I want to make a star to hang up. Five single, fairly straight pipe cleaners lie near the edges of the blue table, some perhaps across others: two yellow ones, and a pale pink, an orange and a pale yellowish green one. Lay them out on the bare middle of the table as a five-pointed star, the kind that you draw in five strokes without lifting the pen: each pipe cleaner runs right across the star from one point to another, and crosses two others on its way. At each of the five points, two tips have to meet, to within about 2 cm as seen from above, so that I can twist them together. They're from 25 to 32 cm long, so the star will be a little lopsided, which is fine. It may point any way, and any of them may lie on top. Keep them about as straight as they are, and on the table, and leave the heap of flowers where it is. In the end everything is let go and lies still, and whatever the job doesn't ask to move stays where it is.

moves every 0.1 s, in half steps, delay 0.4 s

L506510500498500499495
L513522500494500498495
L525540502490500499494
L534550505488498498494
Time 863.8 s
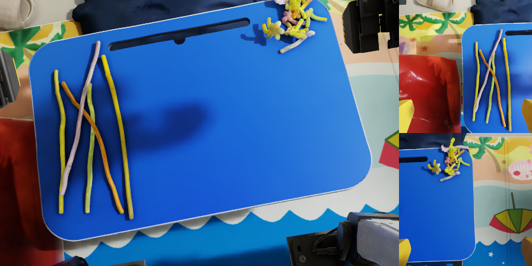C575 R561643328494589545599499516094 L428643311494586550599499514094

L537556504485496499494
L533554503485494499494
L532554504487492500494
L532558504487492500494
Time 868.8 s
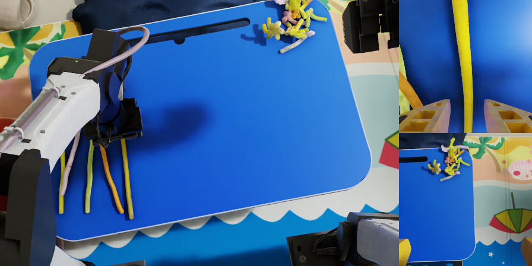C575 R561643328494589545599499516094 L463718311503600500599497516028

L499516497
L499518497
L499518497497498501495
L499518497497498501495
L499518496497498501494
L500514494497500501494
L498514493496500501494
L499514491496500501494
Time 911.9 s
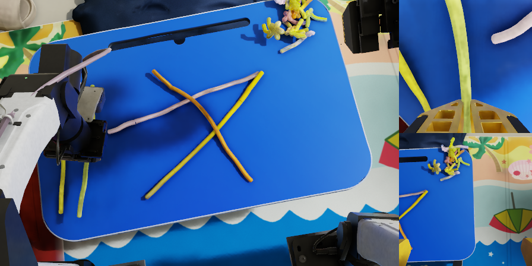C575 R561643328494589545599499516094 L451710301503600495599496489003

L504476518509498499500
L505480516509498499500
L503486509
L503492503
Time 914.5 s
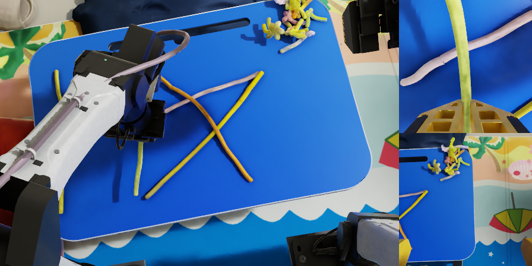C575 R561643328494589545599499516094 L475710310503600502599497488003

L496542480490500505500
L492540478488500504500
L491536478490500505500
L490534480490500505500
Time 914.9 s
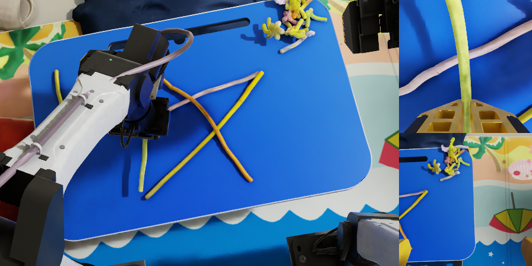C575 R561643328494589545599499516094 L476711312504600504599496488003

L490534480490500505500
L490534480490500505500
L491528482491500503500
L495514490
L499506497
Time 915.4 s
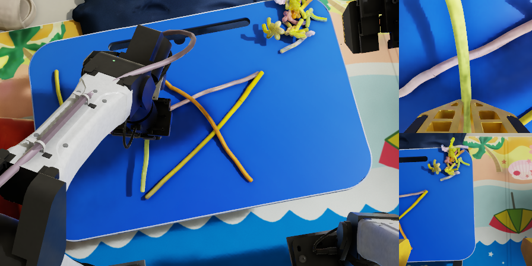C575 R561643328494589545599499516094 L477712311504600503599496488003

hold
hold
hold
hold
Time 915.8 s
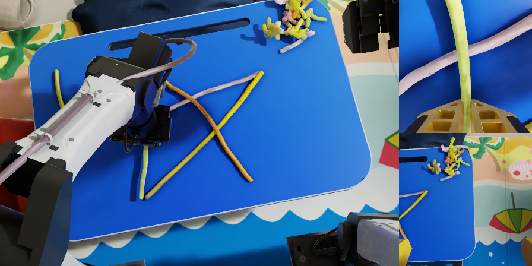C575 R561643328494589545599499516094 L476716309503600499599497488003

hold
L498500499500500500520
L498500499500500500520
L500500500500500500510
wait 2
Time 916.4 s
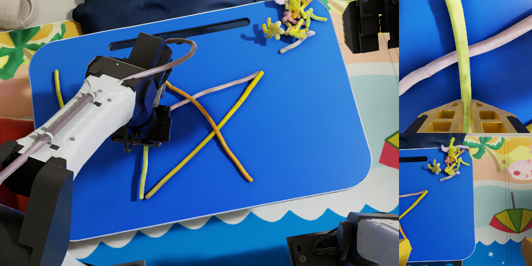C575 R561643328494589545599499516094 L476716309502600499599497488008

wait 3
L503486509504500499500
L506474519507500498500
L506450519507498498500
L506424519507498498500
L495430522509498497500
L485444525512498496500
L464454520509496497500
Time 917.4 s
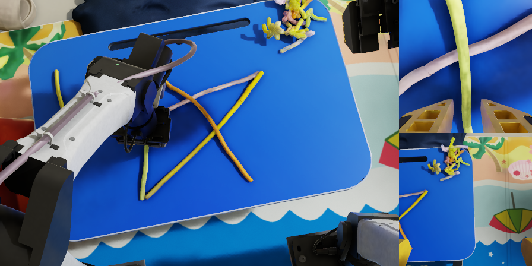C575 R561643328494589545599499516094 L476716309502600498599498488022

L446456518509496497500
L436454521509496497500
L432454515509498497500
L432458513509500499500
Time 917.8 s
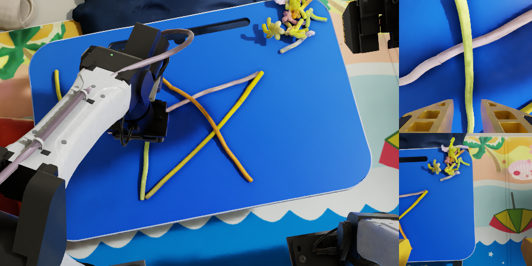C575 R561643328494589545599499516094 L474711309502600497599498490022

L432458513509500499500
L432458513509500499500
L430458515509500499500
L431454517511502499500
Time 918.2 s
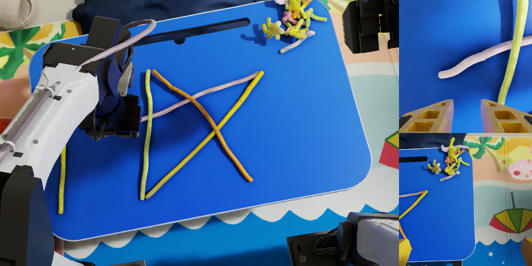C575 R561643328494589545599499516094 L463708310502600497600497496022

L437454519511502499500
L456458519511504499500
L463460517510504501500
L466464514510504501500
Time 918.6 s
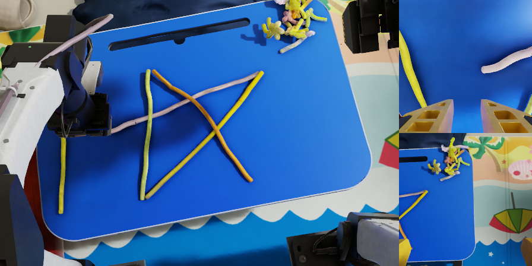C575 R561643328494589545599499516094 L451706310503600496600497501022

L466466514508502501500
L468466513508502501500
L474468515508502501500
L481472513508502501500
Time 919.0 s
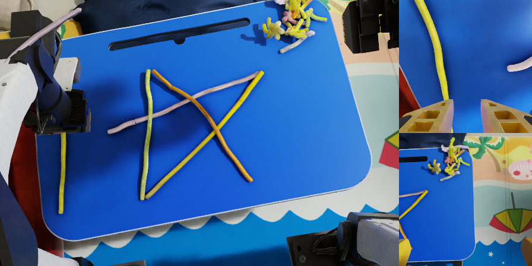C575 R561643328494589545599499516094 L444704311504600496600497502022

L483474513508502501500
L481474513506502502500
L479472512506502502500
L479474512506502502500
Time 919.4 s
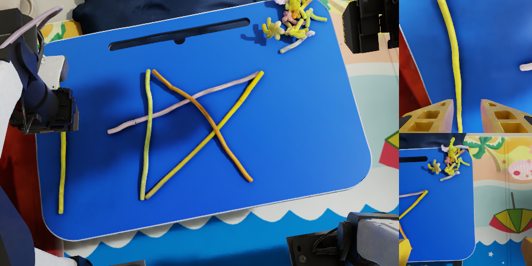C575 R561643328494589545599499516094 L439702311504600497600496503022

L484478511
L488480511
L492482510
L493482508
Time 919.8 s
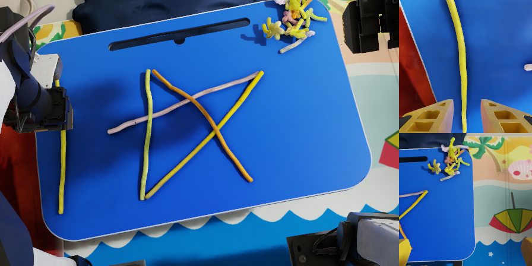C575 R561643328494589545599499516094 L437701311504600498600496503022

L493482508
L493482508
L493486508
L496490505
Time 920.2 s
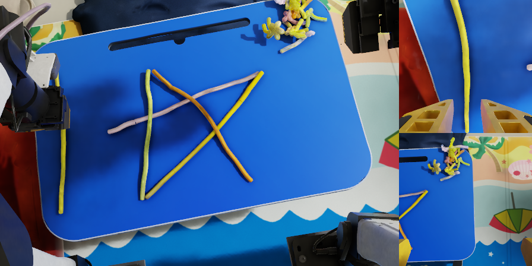C575 R561643328494589545599499516094 L436701311504600498600496503022

L497494501
L497496501
hold
hold
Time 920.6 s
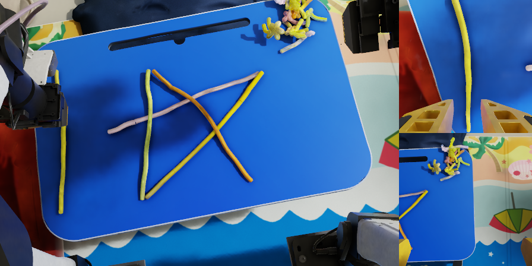C575 R561643328494589545599499516094 L436699312503600499600497502022

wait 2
L502516501
L503534499
L504560495500496500500
L508582482494496498500
L508586475491496497500
L510584476489496496500
L509574478489496496500
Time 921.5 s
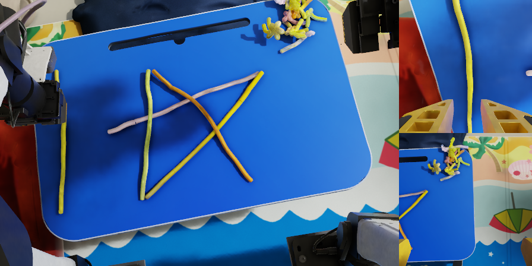C575 R561643328494589545599499516094 L435700315503600503600497502022

L508562477490496499500
L508554477490496499500
L508550477491496497500
L509548478491498497500
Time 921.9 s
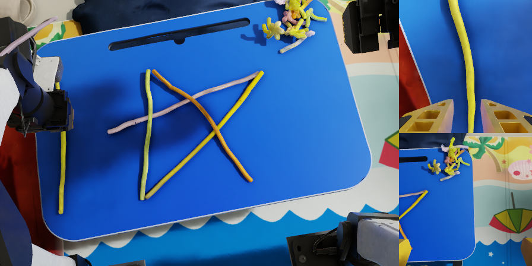C575 R561643328494589545599499516094 L435710315503600504600497502022

L509546478492498497500
L508538477492498499500
L508532477490498499500
L509528480491498497500
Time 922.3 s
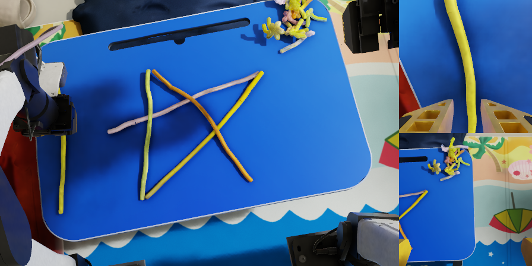C575 R561643328494589545599499516094 L435715314503600503600497502022

L509526480492498497500
L509524480492498497495
L508524482492498497495
L508520484494498498494
